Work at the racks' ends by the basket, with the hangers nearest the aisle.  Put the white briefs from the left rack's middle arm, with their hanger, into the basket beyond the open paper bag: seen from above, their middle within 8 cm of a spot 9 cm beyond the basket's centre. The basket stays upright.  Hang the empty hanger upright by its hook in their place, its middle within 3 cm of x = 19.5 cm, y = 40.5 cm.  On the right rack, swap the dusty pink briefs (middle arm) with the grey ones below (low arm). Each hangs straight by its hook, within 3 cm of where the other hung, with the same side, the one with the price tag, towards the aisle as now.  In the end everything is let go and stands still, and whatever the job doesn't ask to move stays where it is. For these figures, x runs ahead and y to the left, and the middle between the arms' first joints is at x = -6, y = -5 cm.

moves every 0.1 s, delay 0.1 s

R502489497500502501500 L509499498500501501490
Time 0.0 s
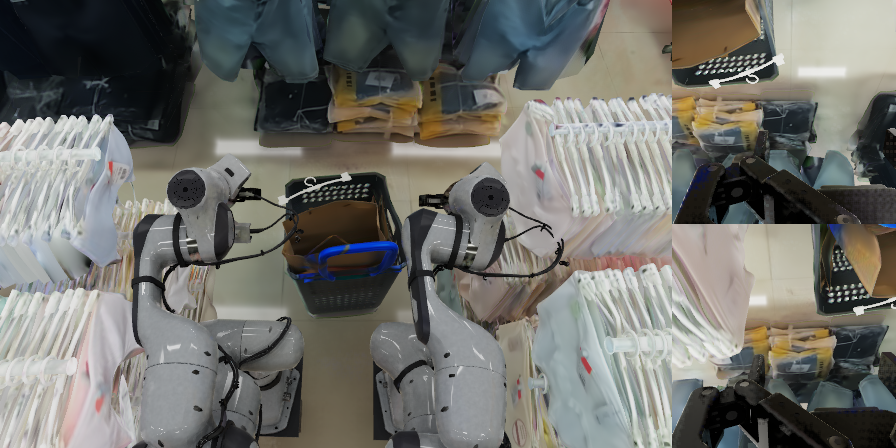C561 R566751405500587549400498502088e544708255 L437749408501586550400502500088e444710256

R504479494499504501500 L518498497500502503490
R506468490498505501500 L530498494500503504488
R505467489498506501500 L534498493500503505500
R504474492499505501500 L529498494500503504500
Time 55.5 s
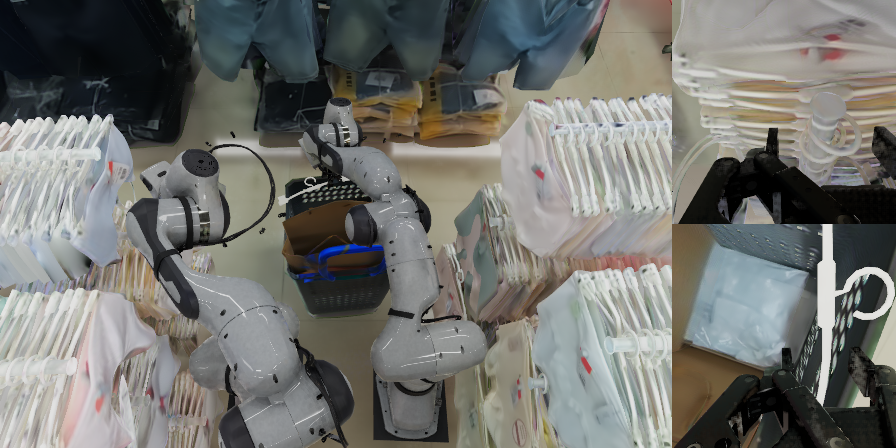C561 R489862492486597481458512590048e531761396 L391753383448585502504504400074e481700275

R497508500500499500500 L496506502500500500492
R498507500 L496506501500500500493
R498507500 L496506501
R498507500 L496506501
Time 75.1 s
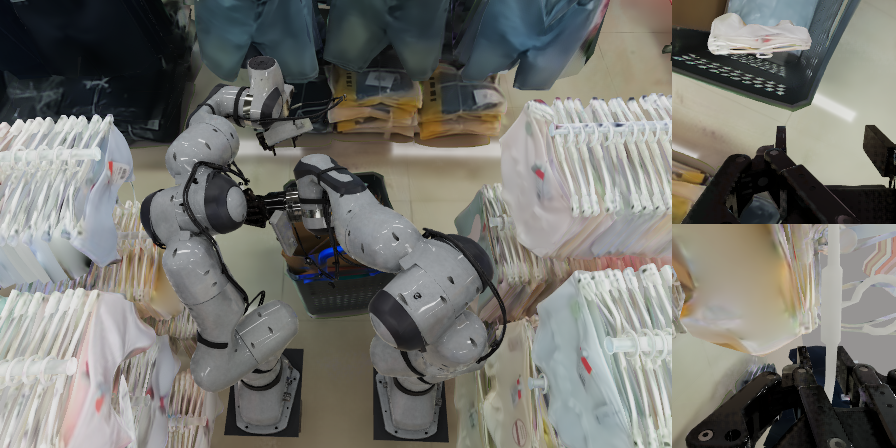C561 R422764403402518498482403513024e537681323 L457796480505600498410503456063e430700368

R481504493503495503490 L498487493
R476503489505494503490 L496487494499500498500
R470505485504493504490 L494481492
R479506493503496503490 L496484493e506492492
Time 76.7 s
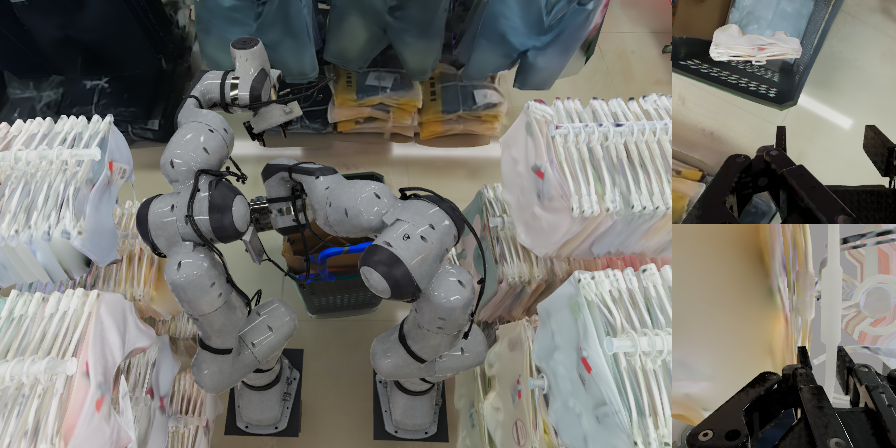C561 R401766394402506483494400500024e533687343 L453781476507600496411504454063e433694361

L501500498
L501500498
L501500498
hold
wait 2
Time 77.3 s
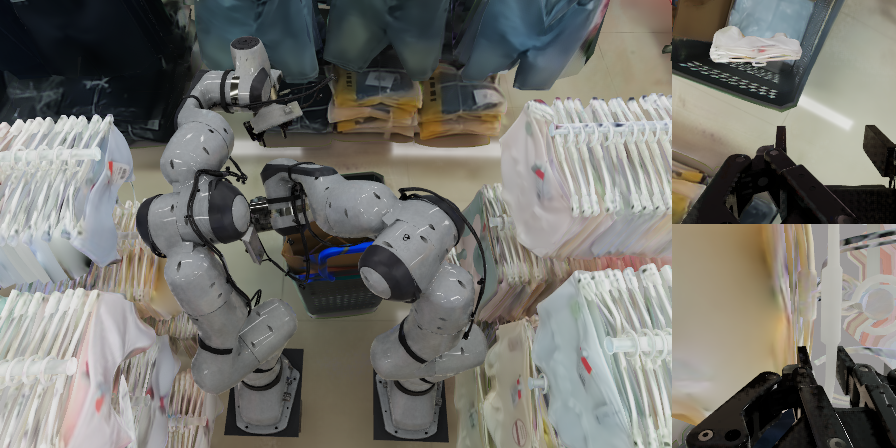C561 R401766394402506483493400500024e533687343 L453781475507600495411504454063e433694361

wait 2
R497498500
R495496500
R493495500
R493497500
R493499501
R492500502
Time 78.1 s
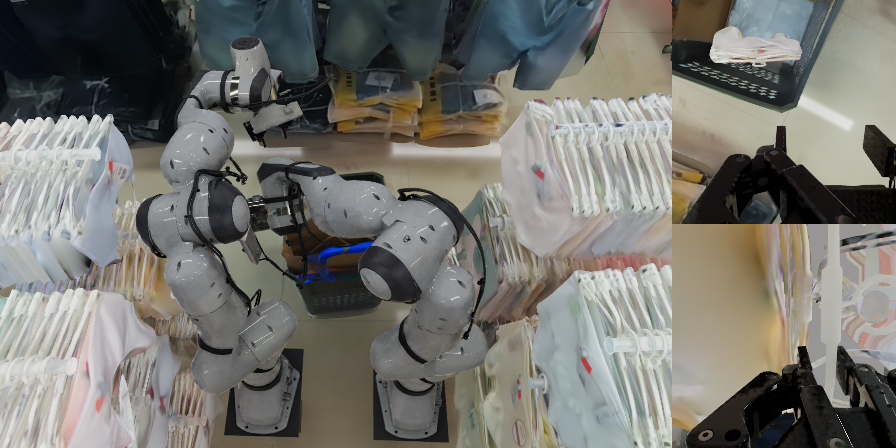C561 R399765393402507482493400499024e532687343 L453781475507600495411504454063e433694361

R491500502
R491500500
R491500500
R491500501
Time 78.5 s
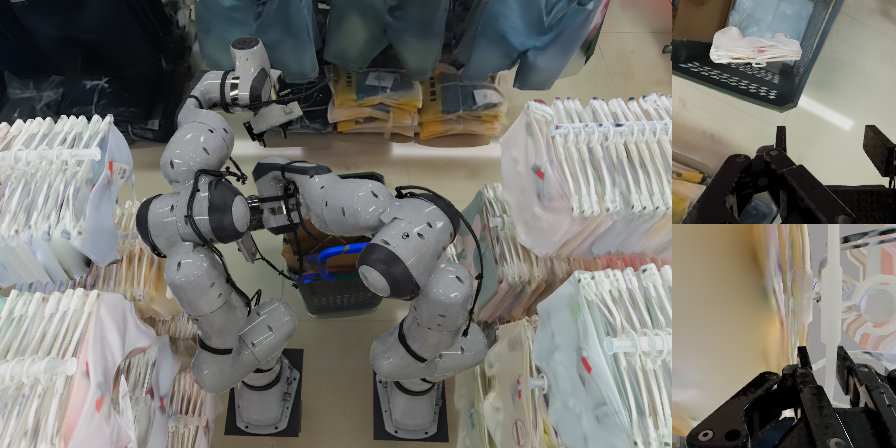C561 R396765393402507482493400499024e532688345 L453781475507600495411504454063e433694361

R491500502
R491500502
R491501501
R490501501
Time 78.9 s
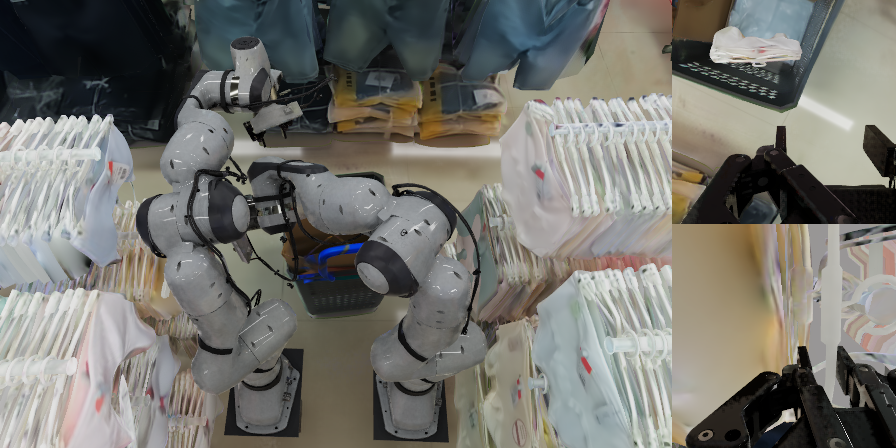C561 R393765393402507482493400499024e531688347 L453781475507600495411504454063e433694361

R491500501
R491500502
R491500501
R491501501
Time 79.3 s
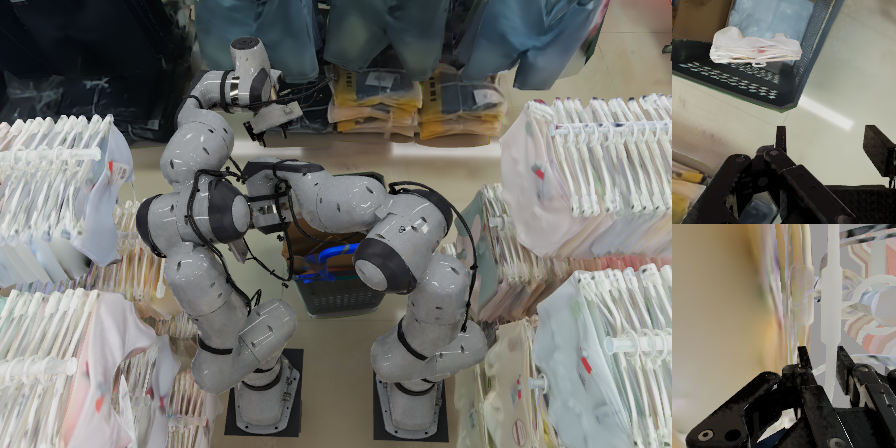C561 R390765394402507482493400499024e530689348 L453781475507600495411504454063e433694361

R491501501
R493500501
R495503501
R497506501
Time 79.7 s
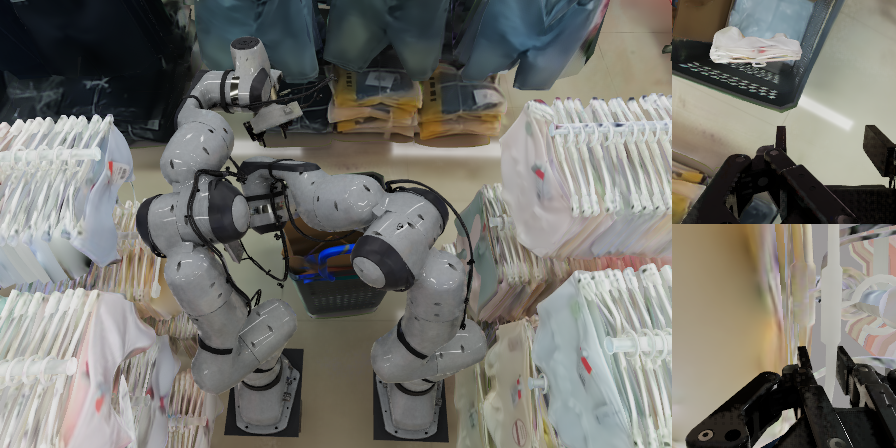C561 R387765394402507482493400499024e528691350 L453781475507600495411504454063e433694361

R498506501
R498503501
hold
hold
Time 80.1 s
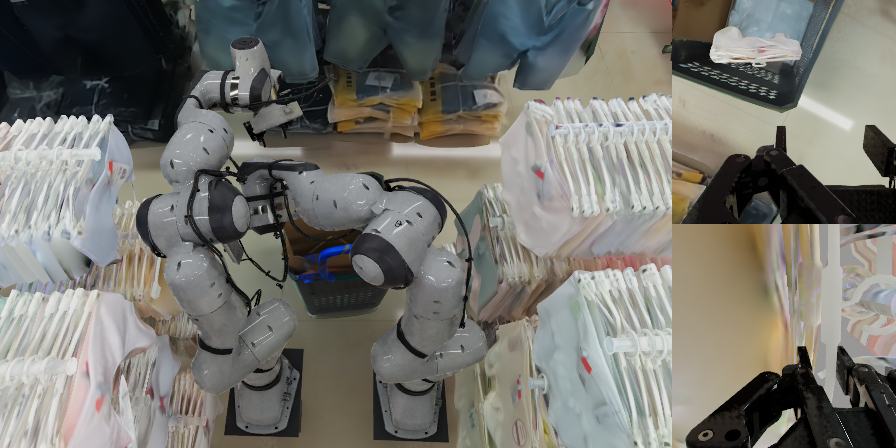C561 R387766394402507483493400500024e528691351 L453781475507600495411504454063e433694361

hold
R499501500500500500522
R499501500500500500522
R500501500500500500522
R500500501500500500514
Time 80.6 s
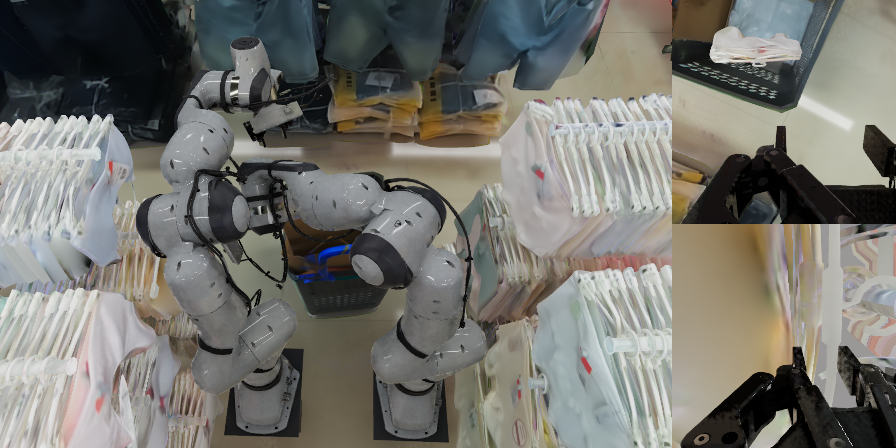C561 R387767393402507482493400500041e528691351 L453781475507600495411504454063e433694361

R500499501500500501505
hold
hold
hold
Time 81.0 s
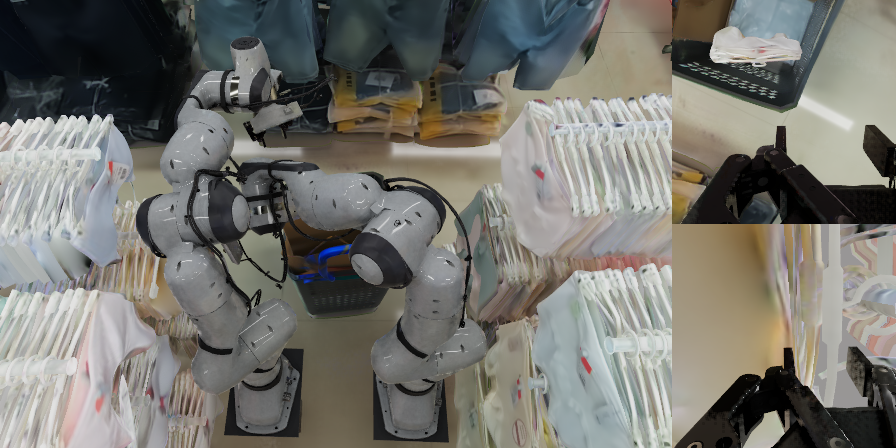C561 R387767394402506482494400500046e528691351 L453781475507600495411504454063e433694361

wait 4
R511499502
R522498504
R532494505
R530491503
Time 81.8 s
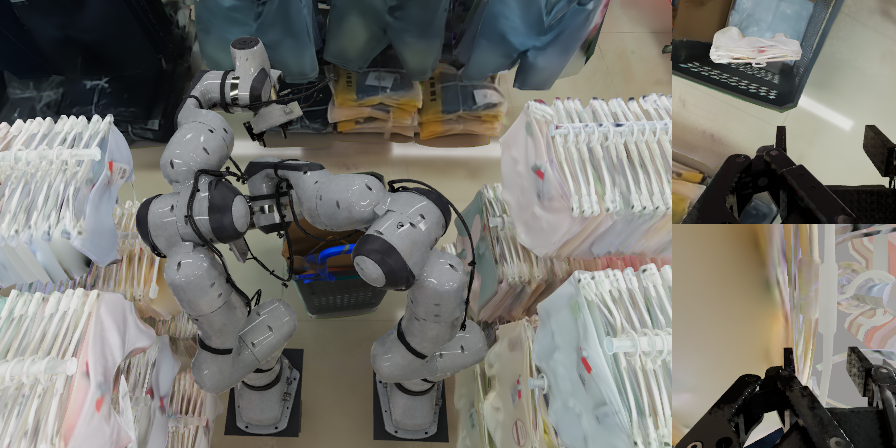C561 R394766396402506483494400499046e530689348 L453781475507600495411504454063e433694361

R522492501
R519480501
R520467502
R515474502
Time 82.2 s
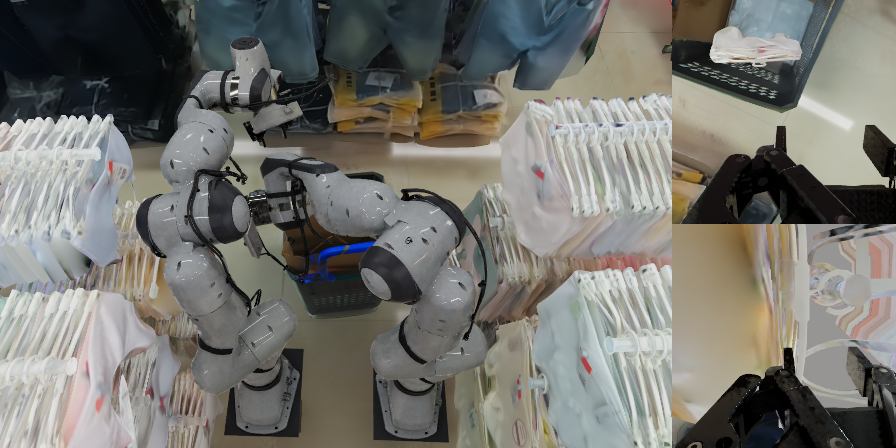C561 R403757397402505483495400499046e534686341 L453781475507600495411504454063e433694361

R505493498
R498507498
R499503502
R500498501
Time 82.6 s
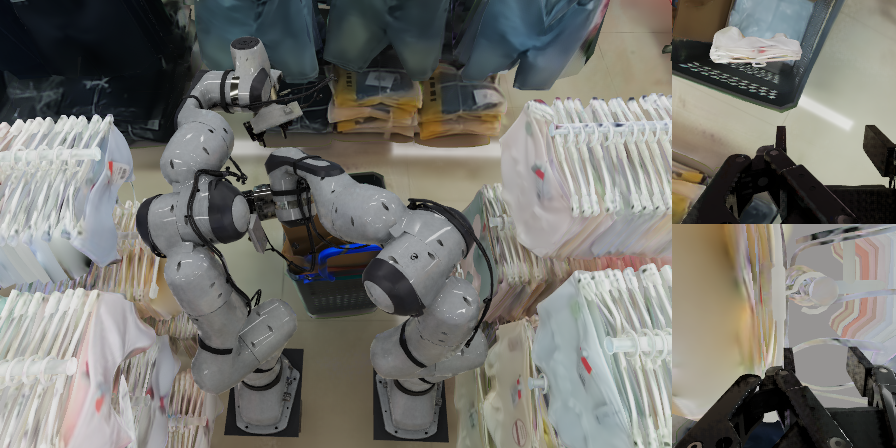C561 R404756397402506483494400500046e535684336 L453781475507600495411504454063e433694361

hold
hold
hold
hold
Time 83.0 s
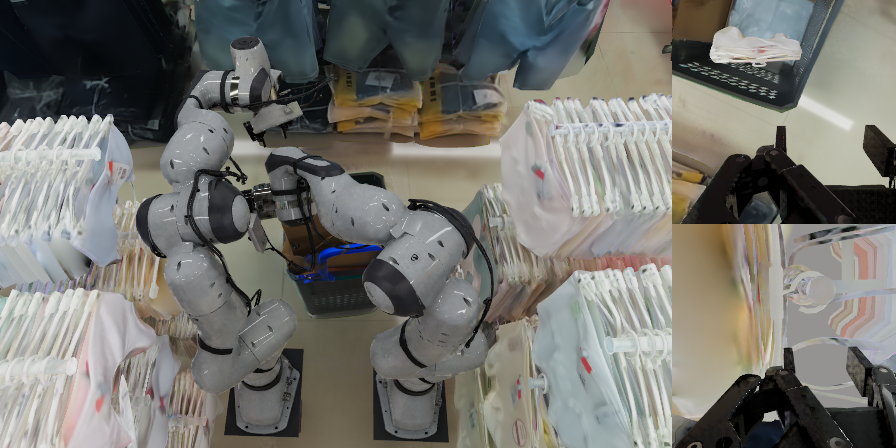C561 R404755397402506483494400500046e535684336 L453781475507600495411504454063e433694361

hold
hold
hold
hold
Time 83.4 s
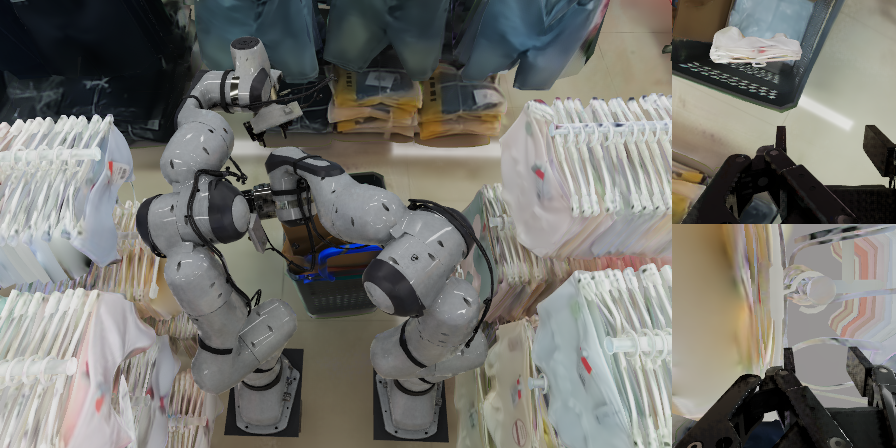C561 R404755397402506483494400500046e535684336 L453781475507600495411504454063e433694361

hold
hold
hold
hold
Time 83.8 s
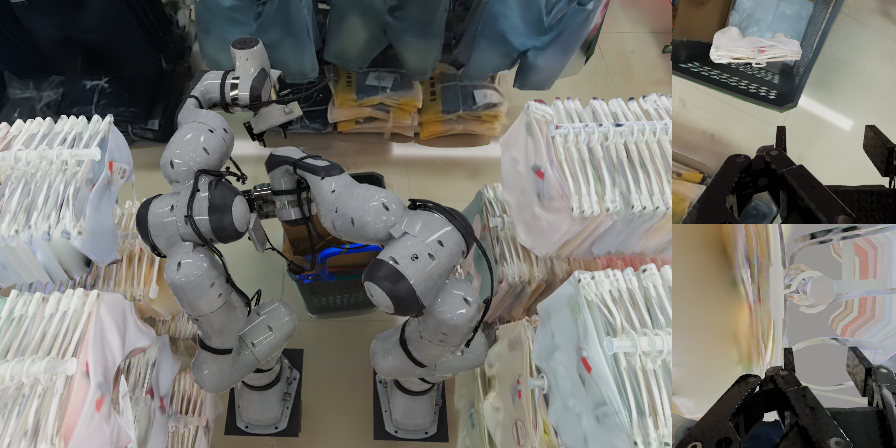C561 R404755397402506482494400500046e535684336 L453781475507600495411504454063e433694361

hold
hold
hold
hold
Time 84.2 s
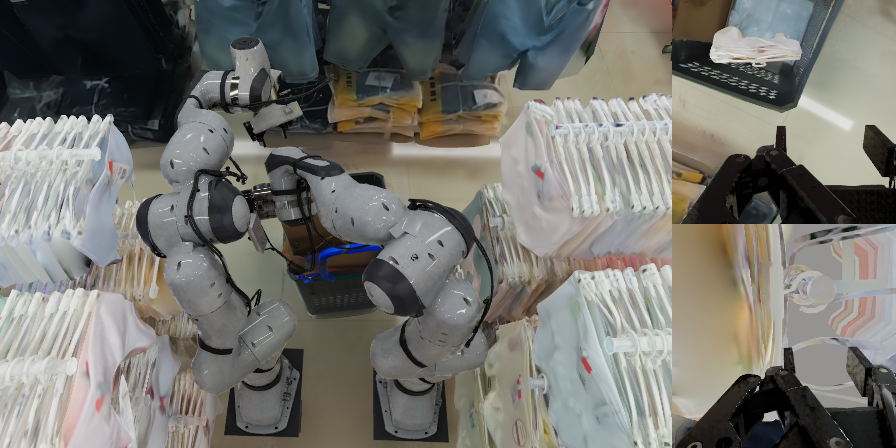C561 R404755397402506482494400500046e535684336 L453781475507600495411504454063e433694361

done
